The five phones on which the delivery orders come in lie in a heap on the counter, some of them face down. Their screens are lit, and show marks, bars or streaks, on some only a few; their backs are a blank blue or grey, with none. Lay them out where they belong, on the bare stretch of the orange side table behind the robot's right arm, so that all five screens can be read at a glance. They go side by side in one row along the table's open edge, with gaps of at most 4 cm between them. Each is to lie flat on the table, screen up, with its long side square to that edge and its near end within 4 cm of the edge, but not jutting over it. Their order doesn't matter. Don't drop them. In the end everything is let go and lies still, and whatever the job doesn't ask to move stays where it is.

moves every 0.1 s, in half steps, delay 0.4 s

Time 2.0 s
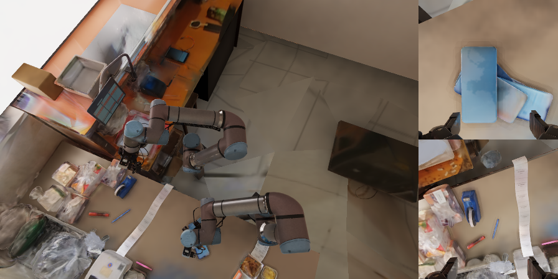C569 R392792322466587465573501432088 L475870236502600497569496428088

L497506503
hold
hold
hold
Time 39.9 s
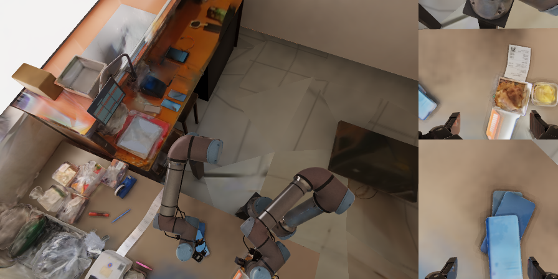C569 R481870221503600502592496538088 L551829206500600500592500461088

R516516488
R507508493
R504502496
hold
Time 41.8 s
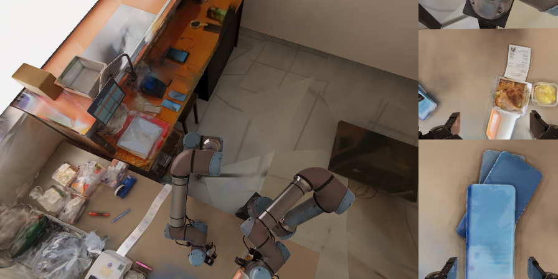C569 R488888218504600502590496543088 L551829206500600500592500461088

R497514503
R497508503501502501465
R497506503501502501465
R499504501501502501465
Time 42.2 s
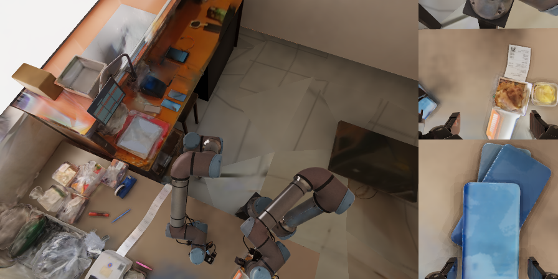C569 R488893218504600502590496543088 L551829206500600500592500461088

hold
R501502501500500500478
R501500501500500500483
R501500501500500500483
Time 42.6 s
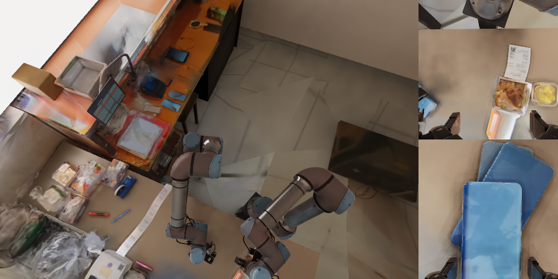C569 R488894218503600502590496543075 L551829206500600500592500461088

R501500501500500500483
R501494501
R501490501
R497466503
R494442505
R477406516500504500490
R458376526499508501490
R428358549499514501490
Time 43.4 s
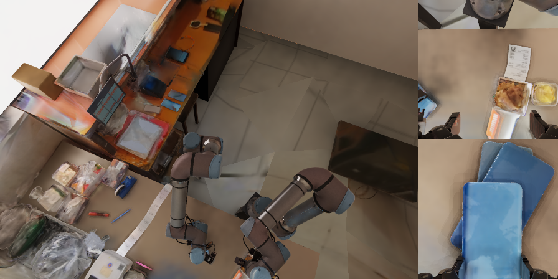C569 R488894219503600503590496542070 L551829206500600500592500461088

R403348569499518501490
R378356593499524501490
R364364609499526501490
R352378623499530501490
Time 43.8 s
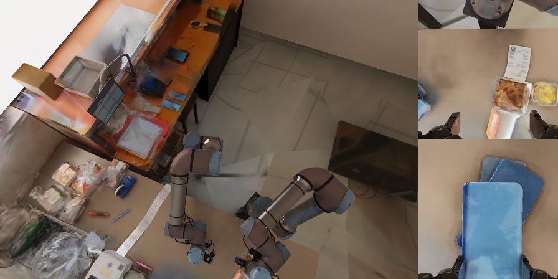C569 R483881222503600503592497540070 L551829206500600500592500461088

R348390633499532501490
R345404641497534503490
R344416650497536503490
R345428657497538503490
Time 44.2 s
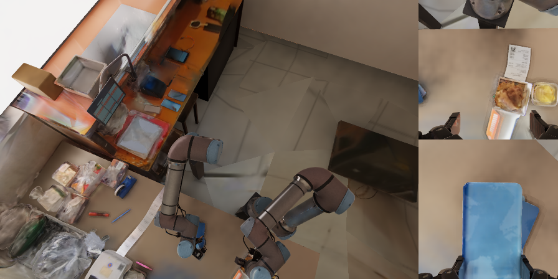C569 R467865234502600502596497530070 L551829206500600500592500461088

R347436664497538503490
R352444670499540501490
R355452675499542501490
R362458680499544501490
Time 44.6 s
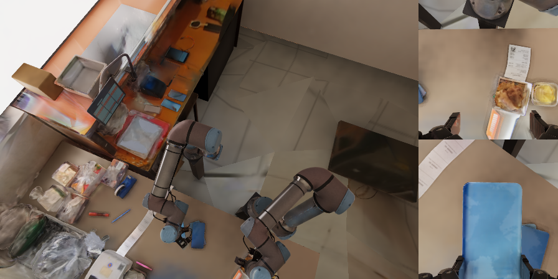C569 R448855251501600501599498515070 L551829206500600500592500461088

R367464686499546501490
R374470693499546501490
R380476696500548503490
R388482702500548503490
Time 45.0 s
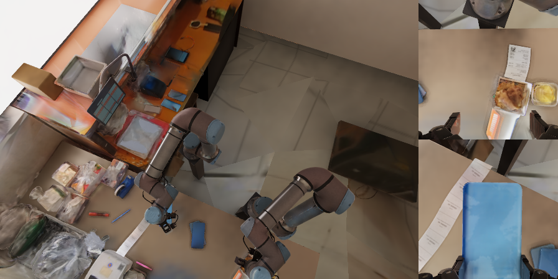C569 R432849269501600500600499500070 L551829206500600500592500461088

R396486705500550500490
R406490710500550500490
R415494715500550500490
R426498719500552500490
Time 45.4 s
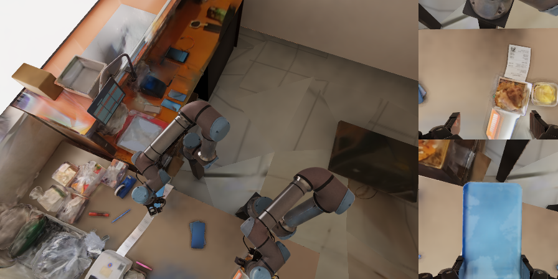C569 R416846292500600500598500480070 L551829206500600500592500461088

R433500720500552500490
R444504723500552500490
R452508726500552500490
R464510727500554500490
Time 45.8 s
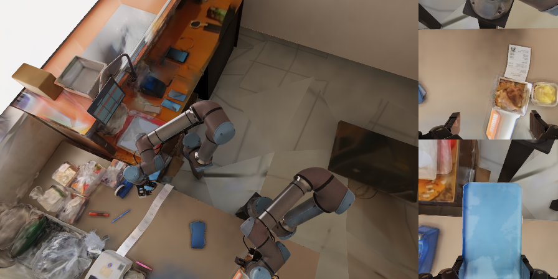C569 R404845317500600500592500460070 L551829206500600500592500461088

R471514728500554500490
R482516729499554501490
R491518729499554501490
R500520731499554501490
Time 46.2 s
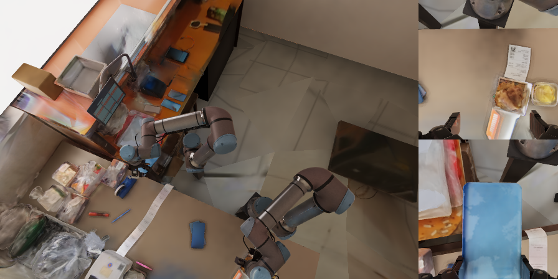C569 R397846348500600500579500438070 L551829206500600500592500461088

R508522729500554500490
R516524730500552500490
R523526728500552500490
R532528729500552500490
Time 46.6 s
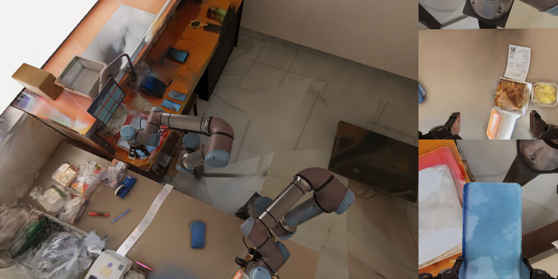C569 R394848375500600500563500422070 L551829206500600500592500461088

R537530729501552501490
R544530728501550501490
R550532725501550501490
R557534724500550500490 L487504504
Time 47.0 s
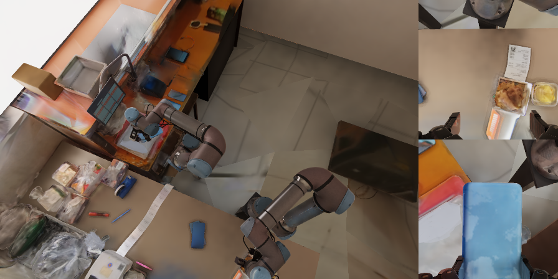C569 R396851400501600500546500411070 L551829206500600500592500461088

R560534724500548500490 L477508508500498500500
R564538723500548500490 L443522518500494500500
R569540721501546501490 L413534527500492500500
R573542720501546501490 L377554539500488500500
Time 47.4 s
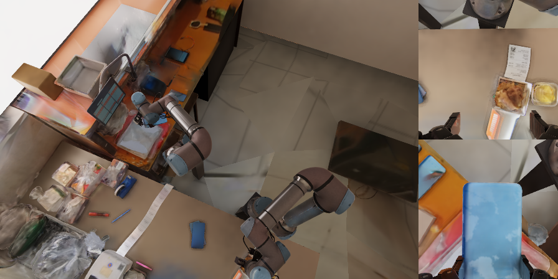C569 R401855427500600500526500404070 L551829206500600500592500461088

R574544719501544501490 L353568548500484500500
R577548716501542501490 L339584553500480500500
R579552714501542501490 L331596557500478500500
R580558713501540501490 L331608557500476500500
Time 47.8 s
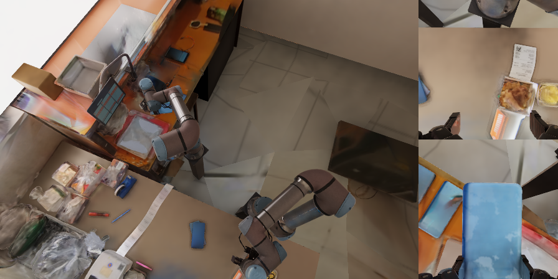C569 R408860453500600499506499400070 L544832208500600500593500464088

R582562712500540500490 L331616557500474500500
R582570709500538500490 L336624556500474500500
R580576707500536500490 L340630555499474499500
R575590702500532500490 L347638554500474497500
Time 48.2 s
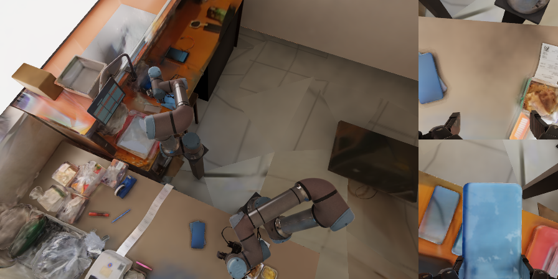C569 R417866479500600500489500401070 L525842214500600500596500472088

R571600697501530501490 L351642552500476497500
R557608677503528500490 L363638547499478499500
R546614660503524500490 L376632543500482500500
R530598623501520501490 L401608535500486500500
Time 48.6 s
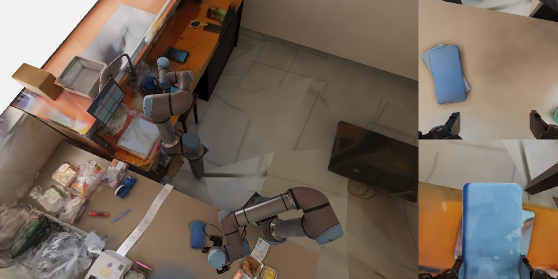C569 R427875504500600499473499404070 L505857220500600500598500482088

R519582592500514500490 L424586528500490500500
R510554560500510500490 L451556518
R503532535 L470534512
R502514520 L483518505
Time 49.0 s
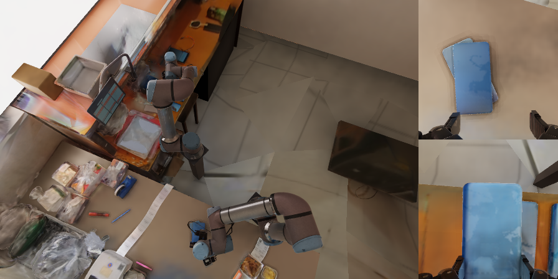C569 R434888524500600500463500407070 L488873226501600500600499491088

R501504510 L491508503
R501500507 L494504503
R500498506 L496500501
hold
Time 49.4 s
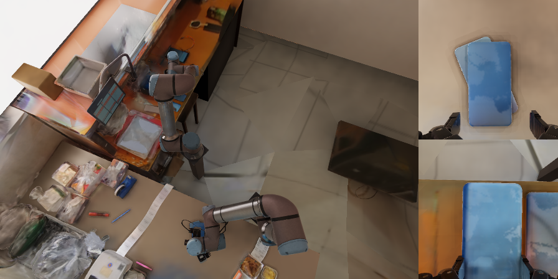C569 R435895531500600499459499409070 L483880228501600500600499493088

hold
hold
hold
hold
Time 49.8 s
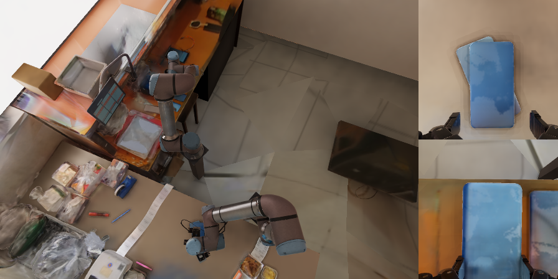C569 R435895532500600500459500409070 L482880228501600500600499494088

hold
R499508496 L501510504
R499518496501498501490 L501518510
R497540494 L502544520503500497500
R497558494 L502568528
R497564494 L503578527
R499564496 L504584524
R500550497 L504574516
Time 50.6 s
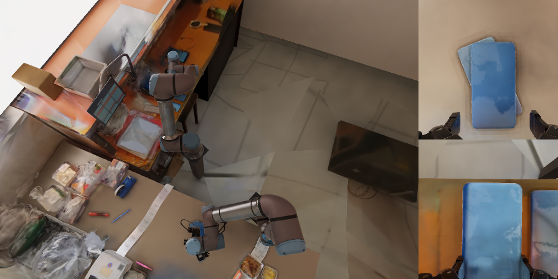C569 R435897532500600500459500409070 L482882229501600500600499494088

R500538497 L504564510
R500524497 L504546504
R500516497 L503534503
R499510499499500501518 L503520500
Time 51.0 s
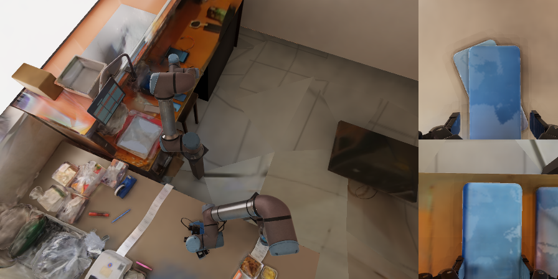C569 R435903531500600501459500409070 L482890232502600501600498494088

R499506499499500501518 L503512500
R500504500499500501518 L503508500501500499465
R501504499499500501518 L503504500501500499465
R501494499500500500512 L503504500501500499465
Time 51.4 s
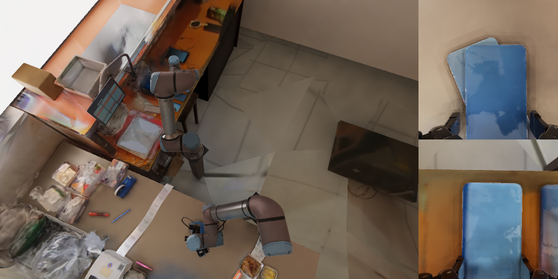C569 R435905531500600501459500409070 L482895232502600501600498494088

R501486499
R502456490500498500500 L501496499500500500475
R502426482500496500500 L500490500500500500478
R497390453500490500500 L500466500500500500477
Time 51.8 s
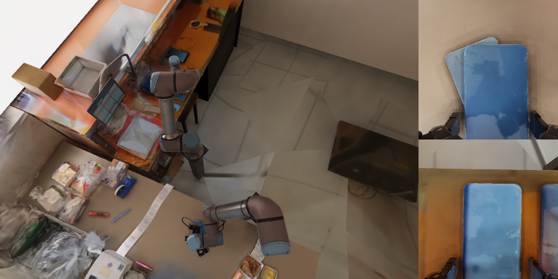C569 R434906531499600500459500409088 L482896232502600501600498493077

R495368425500486500500 L500442500500500500477
R485358388500480500500 L484408507501500507490
R476358361500476500500 L471382513502500511490
R462368335500472500500 L434372529504502524490
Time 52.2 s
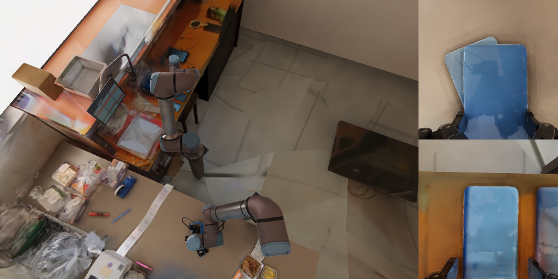C569 R435900530499600500460499408088 L483896232503600502600497493076

R454380318500468500500 L402370545505502537490
R446394306500466500500 L364384563507504551490
R439404299500462500500 L337396574508504564490
R434416293500460500500 L318406584511506572490
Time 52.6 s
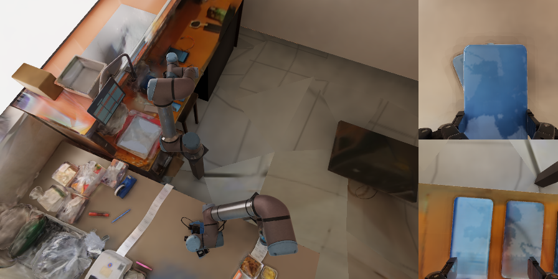C569 R432882514499600500469499405088 L479883234499600503600502493076

R431424290500458500500 L308412591512506580490
R427432288501456499500 L305412593513506584490
R424438288501454499500 L306412595513508587490
R421444288501454499500 L315402595514508588490
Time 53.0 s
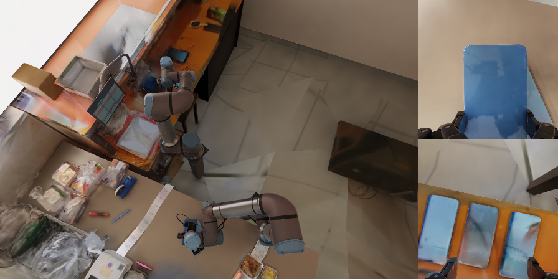C569 R426871494499600499482499402088 L464872240479598505597522492076

R421448288500452500500 L322392594513508590490
R418454288500450500500 L336380591514508591490
R417458287500450500500 L347370589514508591490
R414462287500448500500 L365360587514508594490
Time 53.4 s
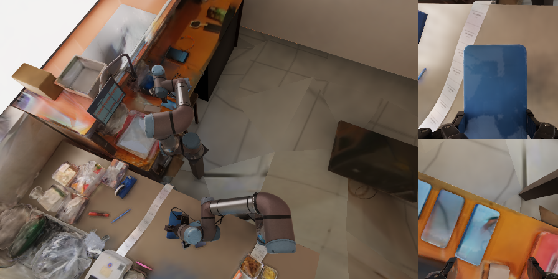C569 R417862469499600499500499400088 L440862251447584511584554492076

R414464287500448500500 L382352584514508594490
R420468284496450498500 L401348582514508594490
R426472281492450497500 L420346581514508594490
R441476278485454492500 L440356576514506588490
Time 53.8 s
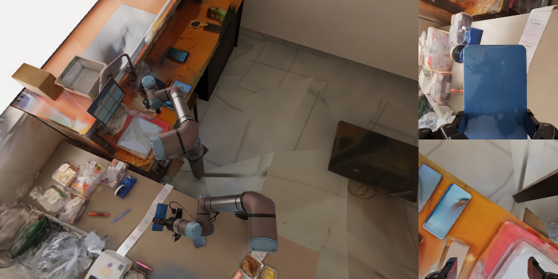C569 R406857443499600499521499402088 L420848261420558517558581493076

R453476275479456489500 L455368572513506581490
R468474271474458484500 L473396559512504565490
R483472269469458479500 L484422548510504551490
R495468268465460475500 L492448532506502533490
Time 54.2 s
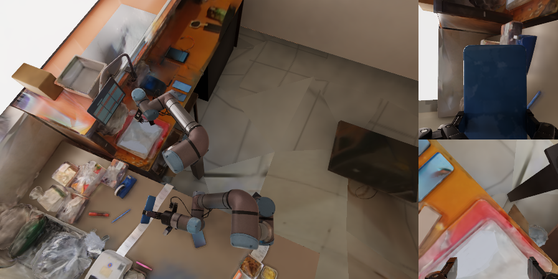C569 R396853418500600497541497409088 L408831271405523522523597497076

R507466268461460471500 L497468520504502521490
R518458268460462466500 L500482511502502511490
R526452272459462462500 L500490506501500507490
R535442275457462458500 L500494506
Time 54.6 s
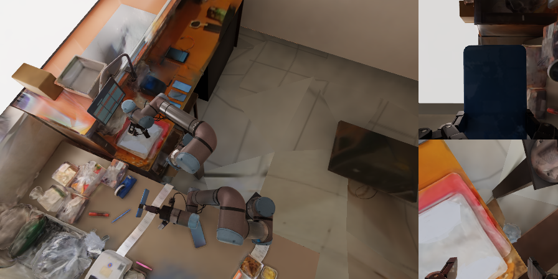C569 R392850387510598484557481420088 L404819278403495525496600502076

R540434278456462453500 L501494504
R543422283456462448500 L500496503
R546414286455460444500
R543402295455460438500
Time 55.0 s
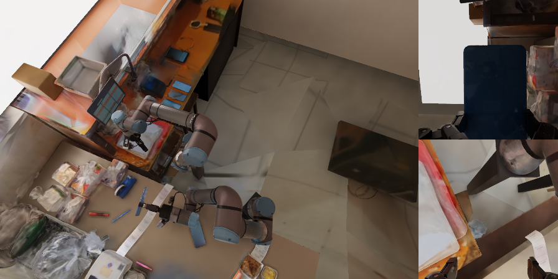C569 R394845363526592472564462433088 L404817279403492525492600502076

R540394300457460434500
R528386311458460429500
R517384319460460425500
R494392330461460424500
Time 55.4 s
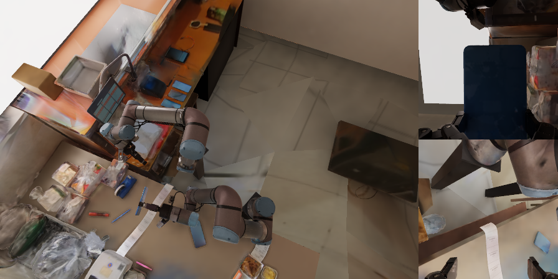C569 R399836337550578462562437453088 L404817279404491525491600502076

R473402341465460423500
R452430359470462427500
R437456375475464430500
R439482403480472444500
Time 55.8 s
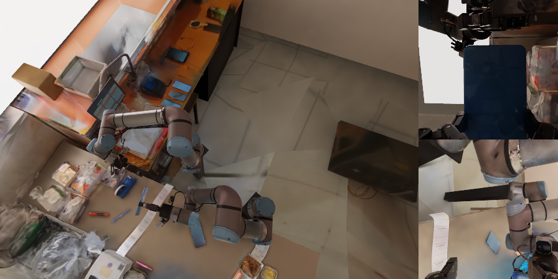C569 R402822314576552461546414476088 L404817279404491525491600502076

R447502429486478456500
R463508455491486473500
R478508474495490483500
R489506486497494491500
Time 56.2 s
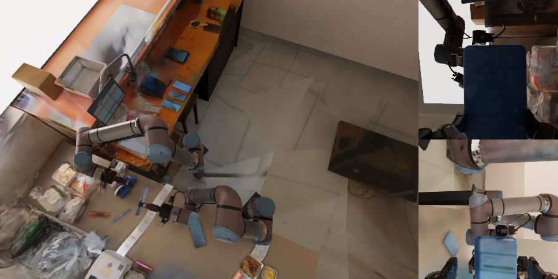C569 R396814298593521470520402493088 L404817279403491525491600502076

R496502493
hold
hold
hold
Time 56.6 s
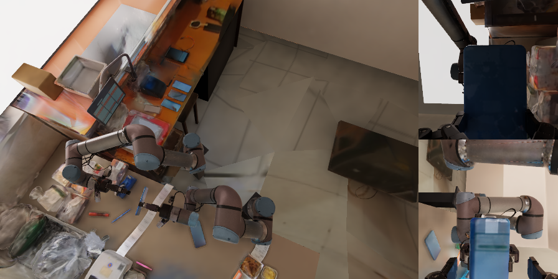C569 R391815292596509474509400498088 L404817279403491525491600502076

hold
hold
hold
hold
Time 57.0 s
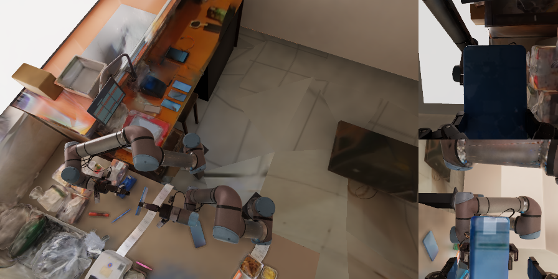C569 R391815292596508475508400498088 L404817279403491525491600502076

R510502499
R518504496
R543506490500500497500
R564508483
R581508478502498496500
R593508476
R591508477
R583506480
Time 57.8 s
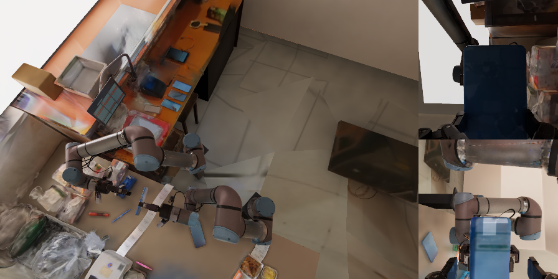C569 R394816292597508476508400498088 L404817279403491525491600502076

R568504482
R556504486
R540502490
R527502494
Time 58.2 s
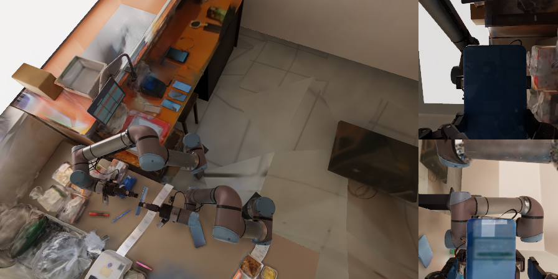C569 R406817289597506476506400498088 L404817279403491525491600502076

R516500496499500499465
R509500497499500499465
R504500499499500499465
hold
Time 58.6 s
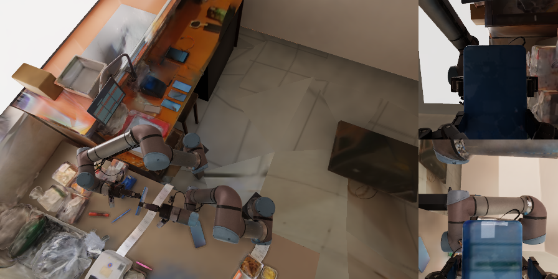C569 R411817287597506477506400497088 L404817279403491525491600502076

R501500499500500500478
R501500499500500500478
R501500499500500500478
hold
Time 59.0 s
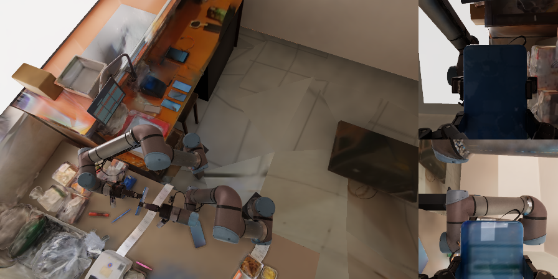C569 R412817287597506477505400498076 L404817279403491525491600502076

L500498500500500500514
L500498500500500500512
L500498500500500500512
L500498500500500500512
R494498500 L507500499500500500512
R487496504 L513504496
